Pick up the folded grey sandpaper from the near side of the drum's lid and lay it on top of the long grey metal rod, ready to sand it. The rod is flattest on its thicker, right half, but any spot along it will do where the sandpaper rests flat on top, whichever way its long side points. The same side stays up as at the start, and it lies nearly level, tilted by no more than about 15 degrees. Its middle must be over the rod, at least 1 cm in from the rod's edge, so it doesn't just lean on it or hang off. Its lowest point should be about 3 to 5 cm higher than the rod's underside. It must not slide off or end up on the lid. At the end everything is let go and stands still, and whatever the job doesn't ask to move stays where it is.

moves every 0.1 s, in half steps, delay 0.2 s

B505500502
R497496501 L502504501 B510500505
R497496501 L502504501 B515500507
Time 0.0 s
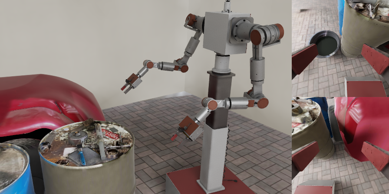C520 R454683791429565473466501594085e582646843 L541699605431569478467498594085e673649644 E500548

L502502501 B518500508
B520500509
L503502503 B520500510
B520501510
B520501510
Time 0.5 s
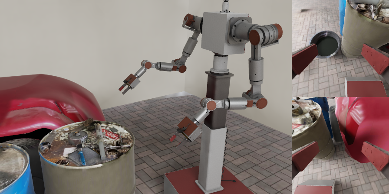C520 R450683787430566472464501593085e577646841 L539699603431569477466498594085e670649643 E500548

B520501510
B520501509
B520501510
B520501510
B520501510
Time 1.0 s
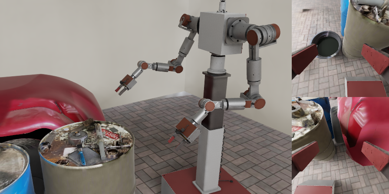C520 R443683781430566471462501593085e569646838 L537699599432569475464498593085e667649642 E500548

B520501510
B520501510
B520501509
B520501510
B520501510
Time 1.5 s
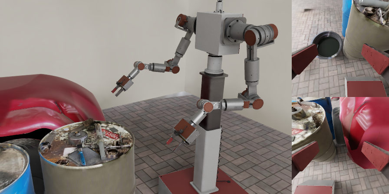C520 R437683774431566469460501592085e562646834 L534699594433569474462498592085e663649641 E500548

B520501510
B520501510
B520502510
B520502509
B520502509
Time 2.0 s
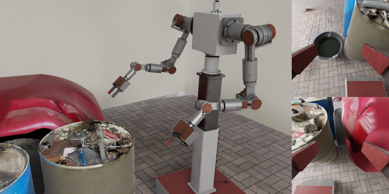C520 R431683768432566468458501591085e554646831 L532699590433569472460498591085e660649639 E500548

B520501510
B520501510
B520501510
B520501510
B520501510
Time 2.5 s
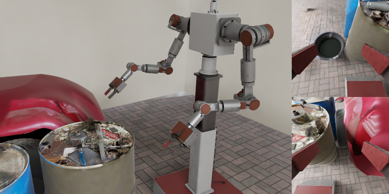C520 R425683761432566466456501590085e547646827 L530699586434569471458498591085e657649637 E500548

B520501509
B520501510
B520501510
B520501510
B520501510
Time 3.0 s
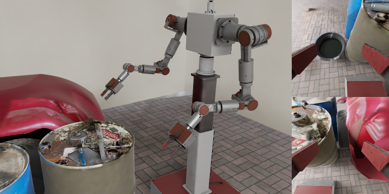C520 R419683754433566465454501589085e539646822 L528699581434569469456498590085e654649636 E500548

B520501510
B520501510
B520501510
B520501510
B520501509
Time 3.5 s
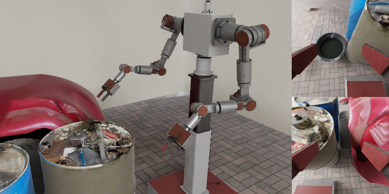C520 R413683747434566463452501588085e532646818 L526699577435569468454498589085e650649634 E500548

B520501510
B520501509
B520501510
B520502510
B520502510
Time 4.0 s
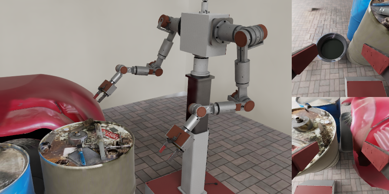C520 R407683740435566462450501587085e525646814 L524699572436569466452498588085e647649632 E500548

B520501510
B520501510
B520501510
B520501509
B520501509
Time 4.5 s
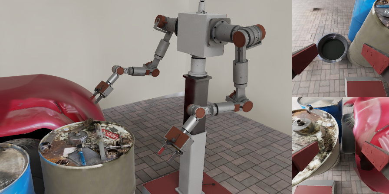C520 R402683733436566460448501586085e518646809 L522699567437569465450498586085e644649630 E500548

B520501510
B520501510
B520501510
B520501510
B520501510
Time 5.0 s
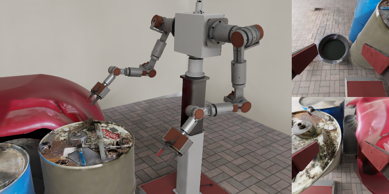C520 R396683726437566459446501584085e511646804 L520699563437569463448498585085e641649628 E500548

B520501509
B520501510
B520501510
B516501507
B511501505
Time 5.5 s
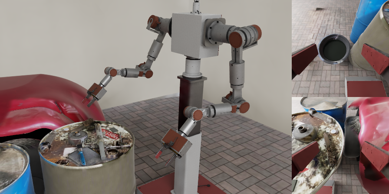C520 R391683718437566458445501583085e504646799 L519699558438569462446498584085e638649627 E500548

B506501503
hold
hold
hold
hold
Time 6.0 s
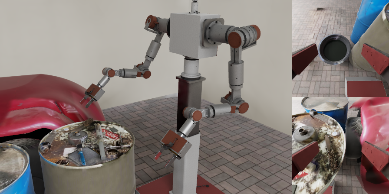C520 R389683715438566457444501583085e500646796 L518699556439569461445498584085e636649625 E500548

R504504493503496499500e498500496
R522514474509486497500e492498490
R544526452518474495500e485496478
R567536434526462493500e479494470
R586542425534452491500e473492461
R598544423540442490500e469488453
R608540430542434491500e464484450
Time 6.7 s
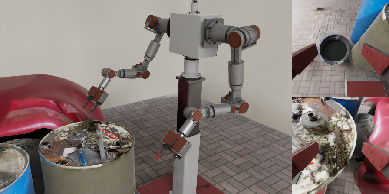C520 R400689704451575456426491566085e497645792 L518699556439569461445498584085e637649625 E500548

R612532442543428493500e464482450
R610528460545426494500e463480447
R603520479543428493500e465478448
R590512497540430493500e467476452
R575504509538434494500e469476456
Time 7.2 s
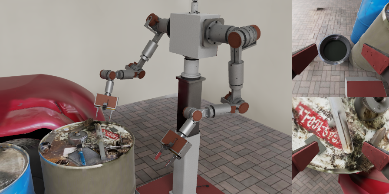C520 R429700690483594470402483501085e488641779 L518699556439569461445498584085e637649625 E500548

R559498515533444493500e472476460
R543494519529454493500e477478466
R528492516520466494500e483484475
R516494508511482498500e490490486
R505498503504494501500e496496495
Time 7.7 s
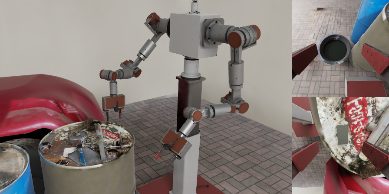C520 R445701693498600495414496449085e481636770 L518699556439569461445498584085e637649625 E500548

hold
hold
hold
hold
R498510496500500500487
R497520491500502500487
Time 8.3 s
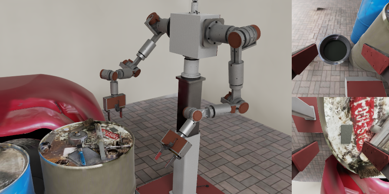C520 R447700694499600500418500443085e480635768 L518699556439569461445498584085e637649625 E500548

R497516491500502500495
R497518491500500500488
R495522489500500500489
R497516493500500500495
R497516493
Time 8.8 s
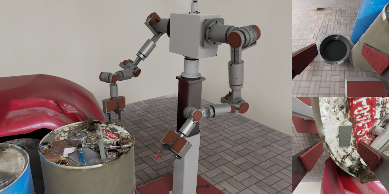C520 R447704692500600500418500443065e481634766 L518699556439569461445498584085e637649625 E500548

R497520491
R498518492501502498500
R497516493
R496516495
R498516496
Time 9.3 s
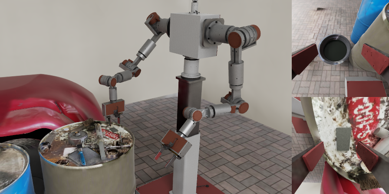C520 R446709690500600501417501444063e481633764 L518699556439569461445498584085e637649625 E500548

R499514497
R499512497
R500512500
R500510500
R499510497
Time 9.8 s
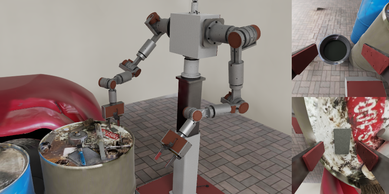C520 R445713690500600501417501444063e481633762 L518699556439569461445498584085e637649625 E500548

R501510498
R500508500
R500506500
R500506500
R500506500
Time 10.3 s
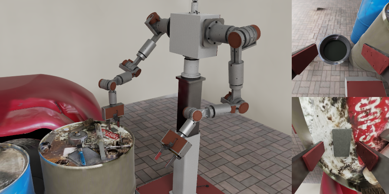C520 R445715689500600501417501444063e481633762 L518699556439569461445498584085e637649625 E500548

R500504500
R500504500
R500506500
R500506500
R500504500
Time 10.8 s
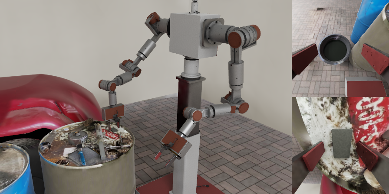C520 R445717689500600501417501444063e481633762 L518699556439569461445498584085e637649625 E500548

R500504500
R500504500
R501504498
R500506500
R500506500
